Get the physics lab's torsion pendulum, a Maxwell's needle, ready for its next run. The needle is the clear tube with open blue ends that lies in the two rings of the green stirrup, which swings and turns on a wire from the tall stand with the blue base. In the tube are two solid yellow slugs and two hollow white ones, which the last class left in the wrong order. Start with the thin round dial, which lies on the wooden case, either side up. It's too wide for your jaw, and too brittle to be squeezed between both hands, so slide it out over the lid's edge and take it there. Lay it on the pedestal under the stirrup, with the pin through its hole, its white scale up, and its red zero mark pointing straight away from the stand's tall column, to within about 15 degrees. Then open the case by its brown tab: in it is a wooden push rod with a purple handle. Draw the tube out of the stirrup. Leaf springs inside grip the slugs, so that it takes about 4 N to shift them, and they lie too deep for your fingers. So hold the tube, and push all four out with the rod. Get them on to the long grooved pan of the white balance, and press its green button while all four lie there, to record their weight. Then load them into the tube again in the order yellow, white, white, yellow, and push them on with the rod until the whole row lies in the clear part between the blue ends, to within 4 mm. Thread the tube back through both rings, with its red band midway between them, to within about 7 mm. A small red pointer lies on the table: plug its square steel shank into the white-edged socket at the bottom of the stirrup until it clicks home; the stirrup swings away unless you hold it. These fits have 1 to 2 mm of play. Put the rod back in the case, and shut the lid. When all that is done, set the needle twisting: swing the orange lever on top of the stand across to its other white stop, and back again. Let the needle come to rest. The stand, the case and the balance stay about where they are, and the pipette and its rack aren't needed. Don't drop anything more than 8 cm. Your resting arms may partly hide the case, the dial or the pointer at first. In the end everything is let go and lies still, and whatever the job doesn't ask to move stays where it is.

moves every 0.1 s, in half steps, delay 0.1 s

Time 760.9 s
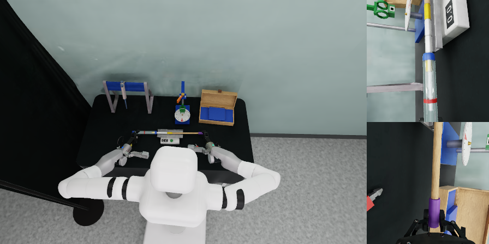C561 R536822409478547586497412547018e607754311 L425823410535529589499595469024e371751300

R484498501
R484498503
R482498503
R480496501
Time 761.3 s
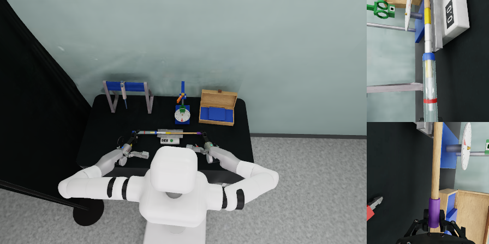C561 R534822409477547585498412547018e606755312 L425823410535529589499595469024e371751300

R482496501
R482496501
R480496501
R482496503
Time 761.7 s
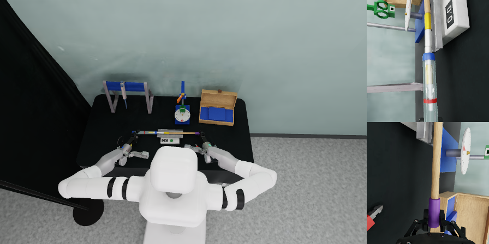C561 R531822409477547585498412547018e605756314 L425823410535529589499595469024e371751300

R482496503
R484498503
R482498501
R482498501
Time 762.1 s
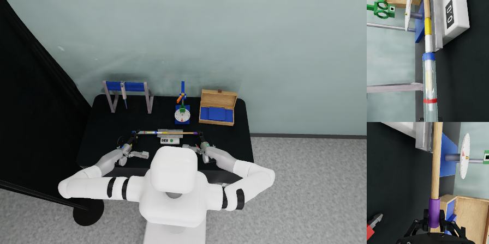C561 R528822409477547585498412547018e603757315 L425823410535529589499595469024e371751300

R482496501
R482496503
R484498503
R482498501
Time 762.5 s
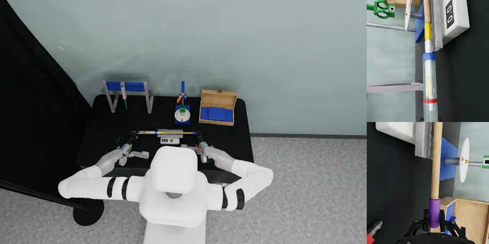C561 R525822409477547585498412547018e602759316 L425823410535529589499595469024e371751300

R482498501
R480498501
R480496503
R480496503
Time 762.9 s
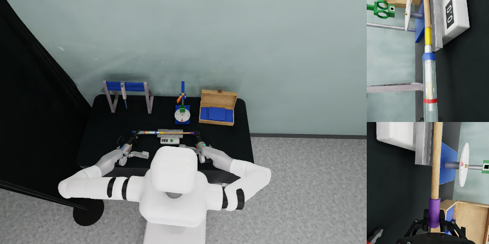C561 R522822409477547585498412547018e600760317 L425823410535529589499595469024e371751300

R480496501502496500490
R484496501
R484498501
R480498501e490512501
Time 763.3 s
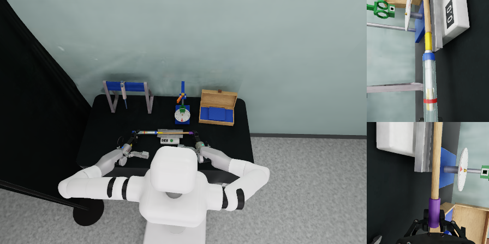C561 R520822409476546586497412547018e599760318 L425823410535529589499595469024e371751300

R478498501
R480500499
R482500499
R478500499
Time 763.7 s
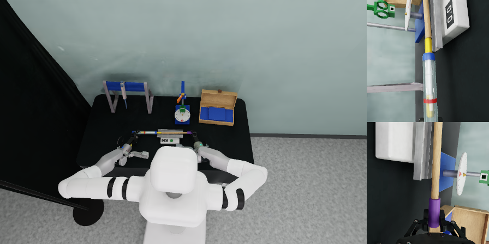C561 R517822410476546586497412546018e597762319 L425823410535529589499595469024e371751300

R482498499
R480498499
R480498499
R478500499
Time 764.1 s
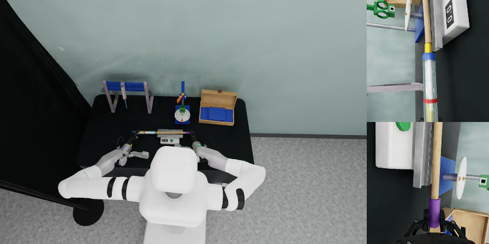C561 R514822410476546586497412547018e595763320 L425823410535529589499595469024e371751300

R480500499
R480498499
R480498499
R482498501
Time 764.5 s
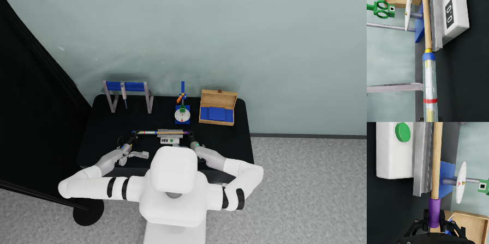C561 R511822409476546586497412547018e593764321 L425823410535529589499595469024e371751300

R482498501
R480498501
R480498501
R478498499
